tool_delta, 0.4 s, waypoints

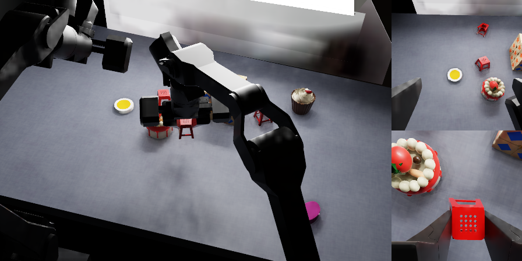R -23 769 765, -2 94 33, 100 0 7, 23. L -193 577 773, 20 67 71, 96 1 -28, 86. Camera 840, 0 72 70, 100 0 0

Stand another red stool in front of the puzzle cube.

R506508490500500500491 L500500500500500500501
